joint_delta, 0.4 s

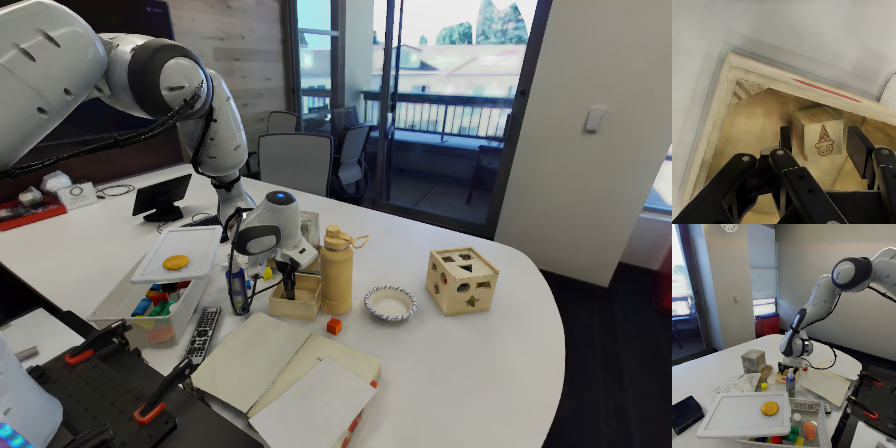R joints -7 55 6 -109 27 174 20, 618 -16 33, 17 14 -97, 77 60 23, 46. Camera -8 -532 643, 78 45 -44, 49 -87 -1

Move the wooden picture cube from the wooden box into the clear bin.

R500504501503500502500461
